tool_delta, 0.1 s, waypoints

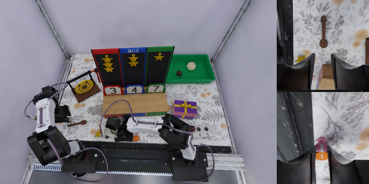R -48 973 256, -11 99 -1, -2 1 100, 25. L -399 885 344, -14 99 -4, -23 1 97, 36. Camera 999, 0 86 51, 100 -1 0

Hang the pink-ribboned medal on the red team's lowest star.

R516520441487513511489 L499501499500500500499
